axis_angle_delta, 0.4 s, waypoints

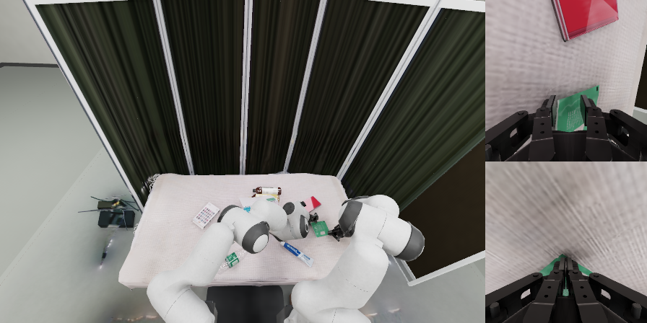R 436 -482 22, 26 40 -88, -84 54 0, 1. L 492 -377 34, 19 -61 -77, 20 -74 64, 30. Camera -111 48 1163, 70 2 -72, 4 -100 2

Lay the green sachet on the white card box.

right position: 0.1 0.0 -0.2; rotation: -0.69 0.33 0.64 0.1; gripper: 0.0
left position: 0.1 -0.4 -0.2; rotation: -0.07 0.74 -0.67 1.3; gripper: 3.0
